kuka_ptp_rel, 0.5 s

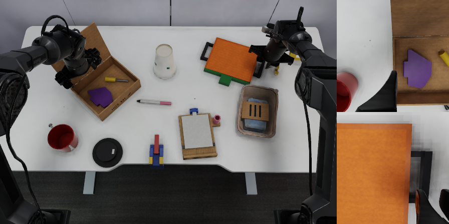R joints -1 155 -121 -3 51 20, 537 -331 57, 16 -4 -99, -35 -94 -2, 22. L joints -8 120 -79 20 43 -70, 431 282 153, 19 19 -96, 73 -69 1, 79. Camera 10 -2 857, 39 2 -92, 1 -100 -1

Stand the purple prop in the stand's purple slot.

R: GRIP(22.2)
L: PTP_REL {A1 -2.35, A2 7.99, A3 -2.10, A4 -6.68, A5 -3.42, A6 1.27}
L: GRIP(80.4)
